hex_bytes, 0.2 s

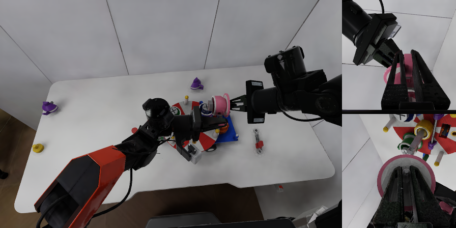R 176 425 281, -46 79 41, 2 47 -88, 7. L 133 422 223, 100 -4 3, 4 100 -8, 8. Camera 688, 0 86 51, 100 0 0

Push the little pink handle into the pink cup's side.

800800800800800800FFF7B28197FA800800800FFF
